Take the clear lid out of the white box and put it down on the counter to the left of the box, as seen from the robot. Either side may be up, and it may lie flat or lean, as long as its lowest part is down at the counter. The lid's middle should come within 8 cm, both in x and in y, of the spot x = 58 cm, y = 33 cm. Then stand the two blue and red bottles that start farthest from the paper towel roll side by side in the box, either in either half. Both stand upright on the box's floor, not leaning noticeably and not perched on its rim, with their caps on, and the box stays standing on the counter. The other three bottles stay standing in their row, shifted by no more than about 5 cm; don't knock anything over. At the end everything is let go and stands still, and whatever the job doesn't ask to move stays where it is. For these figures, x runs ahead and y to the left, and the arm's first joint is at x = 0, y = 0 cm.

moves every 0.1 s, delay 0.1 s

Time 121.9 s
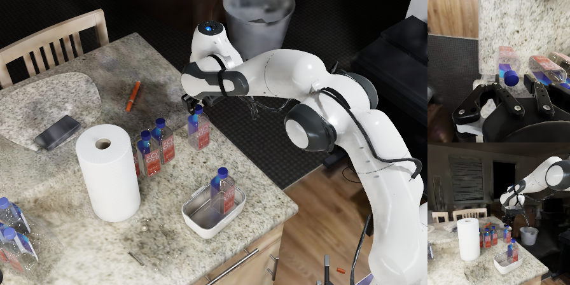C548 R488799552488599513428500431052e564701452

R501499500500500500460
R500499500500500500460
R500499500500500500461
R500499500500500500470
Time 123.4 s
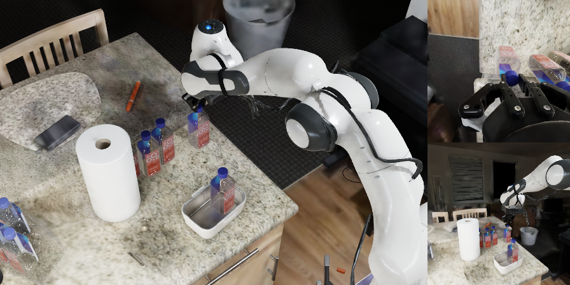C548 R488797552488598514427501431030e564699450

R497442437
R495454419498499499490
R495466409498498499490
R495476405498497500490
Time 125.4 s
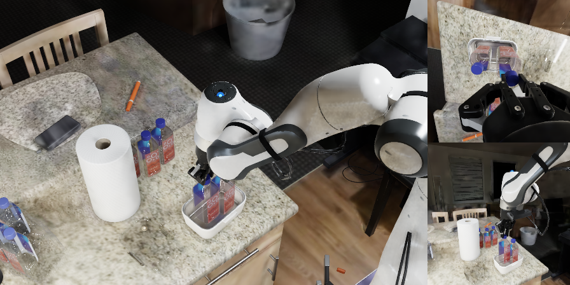C548 R495783469490599510436501423030e589662408

R490484504501500503490
R491485504
R492489503
R494494502
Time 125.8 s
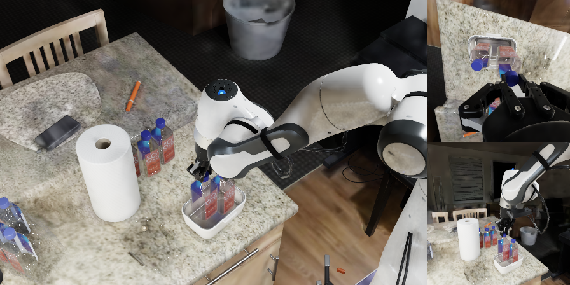C548 R494780470487599511436501423030e590661407

R497499501
R499502500
R500503499
R500503499
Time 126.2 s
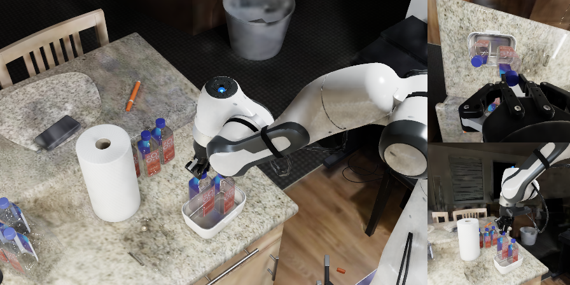C548 R493779471486598512436500423030e590661407

R500503499
R500503500
R500502500
hold
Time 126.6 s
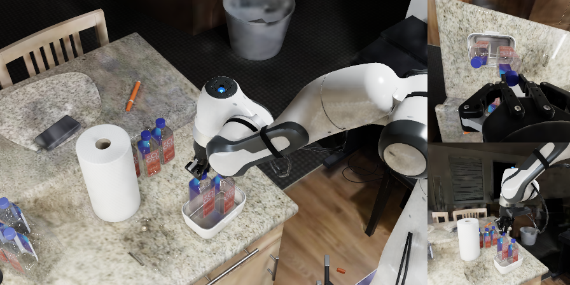C548 R493779470487598511436500423030e590661407

hold
hold
hold
hold
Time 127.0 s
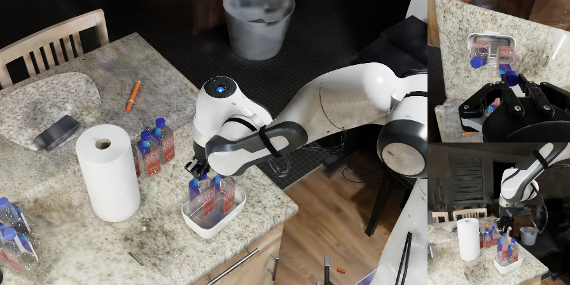C548 R493779470487599511436500423030e590661407

hold
R502509501
R504518503
R506529504500499500490
R507538505
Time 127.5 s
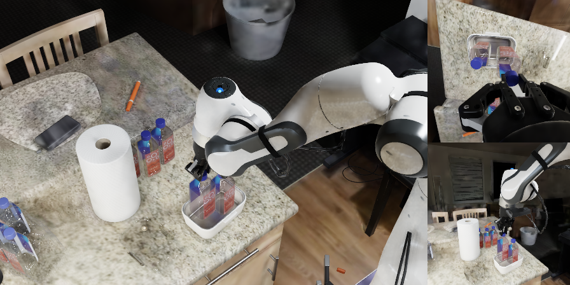C548 R493781471488599510436500423030e589662408

R506540505
R505539504
R504531503
R503523502502499502490
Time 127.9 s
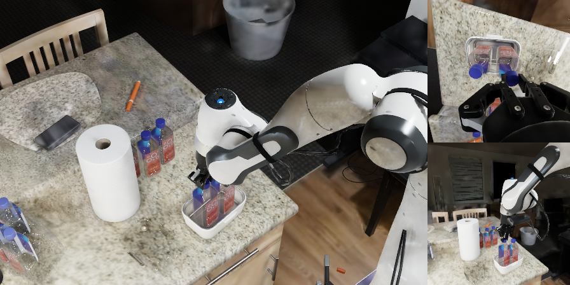C548 R495792471489599509437500422030e584664412

R502516502502499502490
R502512502502500503490
R502508502503500503490
R503505501502500502490
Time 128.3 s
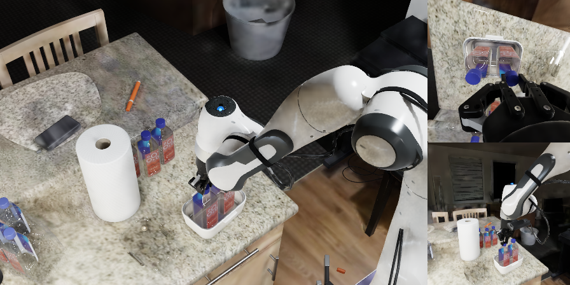C548 R495797472488599509437500422030e581665414

R504503501
R504503500
R504503500
R504503500
R504503500
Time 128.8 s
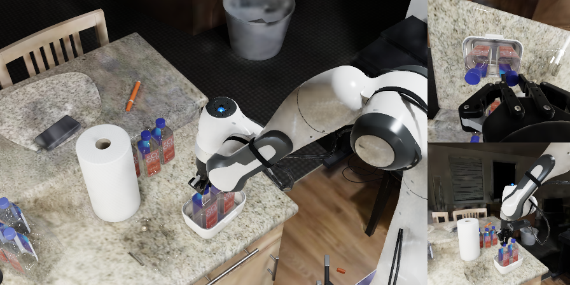C548 R494798472488599509437499422030e581665414

R505503499
R505503498
R504502498
R504502498
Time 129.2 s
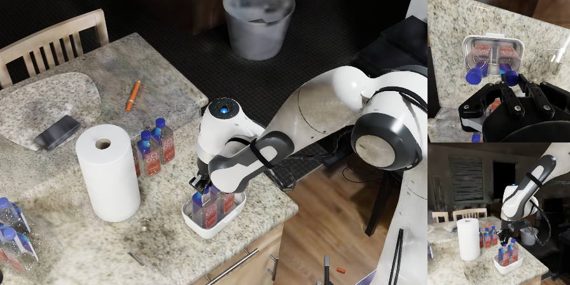C548 R495798472486598510437499422030e581665414

R503502498
R503502499
R503502499
R503502499
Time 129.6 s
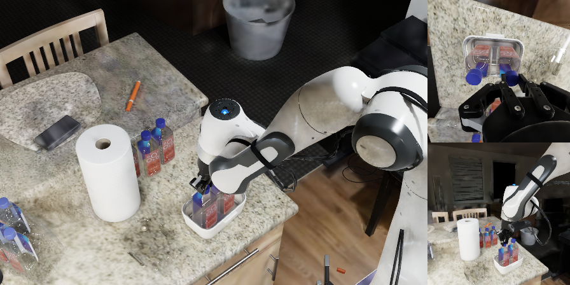C548 R495798472486598511437500422030e582665414

R502502499
R502502499
R502502499
R502502499
R502502499
R502502499
R502502499
R502502499500500500522
R502502499500500500522
R502502500500500500522
R498499502500500500515
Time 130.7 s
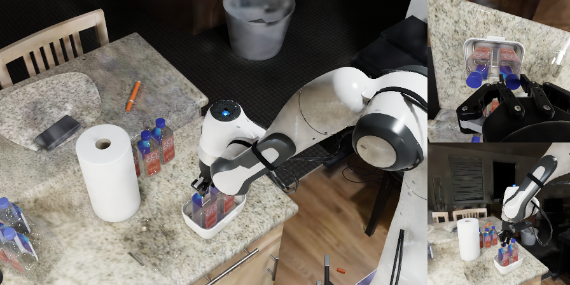C548 R497799471487599510437500422042e582665414

R492494504501500502506
R491493505
R491493504
R493495503
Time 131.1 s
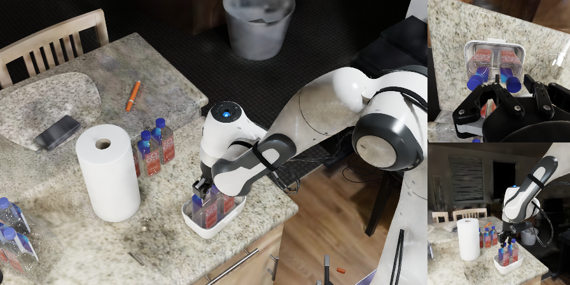C548 R497799471488599510437500422052e582665414

R495497502
R497499500
hold
hold
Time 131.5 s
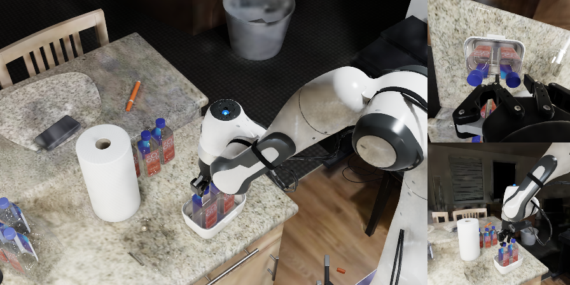C548 R495798472486598511437500422052e582665414

R500492499
R500484499
R504467496500500500535
R509453493499500499535
R514448489499500498532
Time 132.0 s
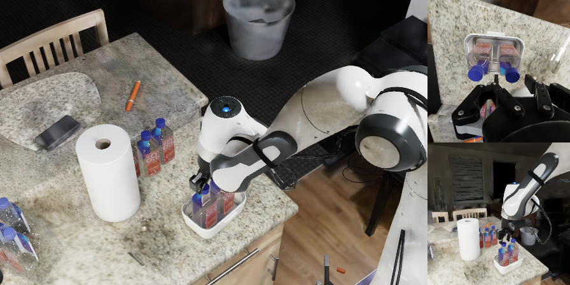C548 R495794473485598512437500422060e584664412

R517448487499500498523
R516459487498500499514
R515471487498500499505
R513486489
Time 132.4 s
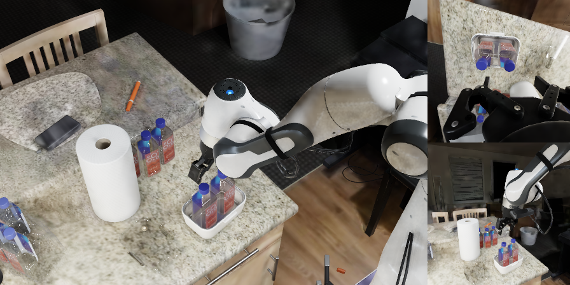C548 R497779472485598513437501422087e592661406

R510496490497500498500
R508501491497500498500
R507502492497500498500
R506502492
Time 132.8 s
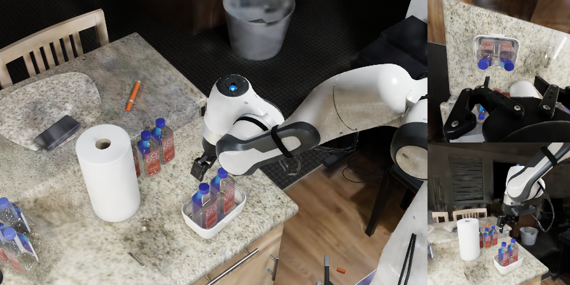C548 R498777471485598513437501422087e595660404

R506501492
R505500493
R503499494
R502498496
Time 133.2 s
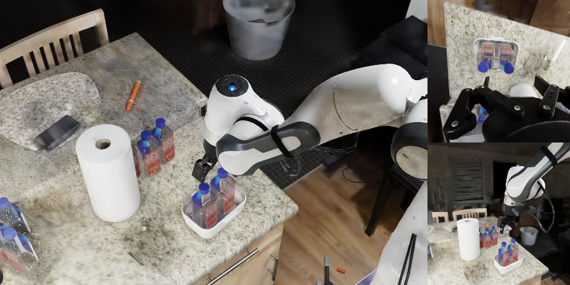C548 R499777470487599511437501422087e595660404

R501499498
hold
hold
hold
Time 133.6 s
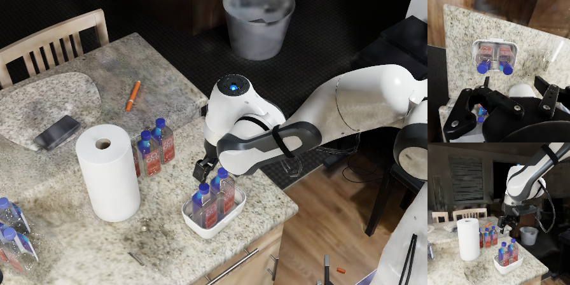C548 R500777469487599511437500422087e596660403

hold
hold
hold
hold
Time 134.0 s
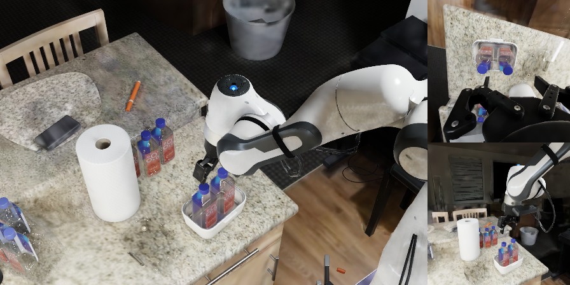C548 R500777469487599511437500422087e596660403

hold
hold
hold
hold
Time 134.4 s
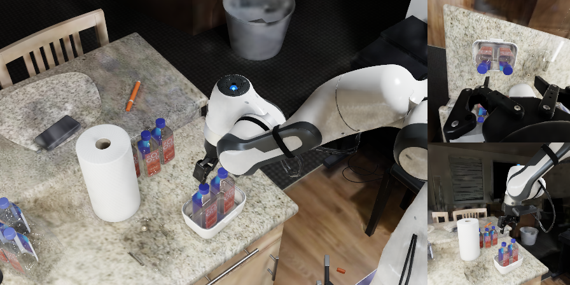C548 R500777469487599511437500422087e596660403

hold
hold
hold
hold
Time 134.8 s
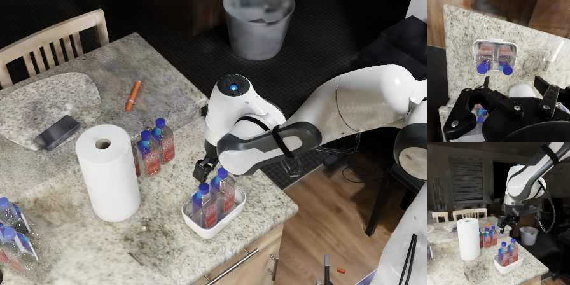C548 R500777469487599511437500422087e596660403

done
